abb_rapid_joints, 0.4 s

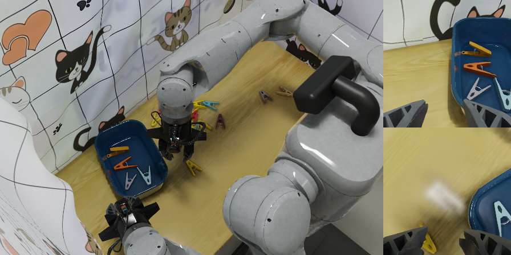R joints 1 -84 -6 -92 27 39 67, 295 141 149, -17 19 -97, 77 64 0, 32. L joints 127 -80 -135 -137 -5 43 -53, 308 334 140, 79 -21 -57, -26 -97 0, 30. Camera -70 456 1102, 36 -36 -86, -71 -70 0
T_ROB_R: MoveAbsJ [1.2,-84.2,-6.0,-91.5,27.3,38.9,67.3], vmax, fine, tool0;
T_ROB_R: g_MoveTo 32.4;
T_ROB_L: MoveAbsJ [127.4,-80.4,-135.1,-136.6,-5.0,43.4,-53.5], vmax, fine, tool0;
T_ROB_L: g_MoveTo 29.8;

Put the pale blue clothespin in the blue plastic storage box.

Stop;
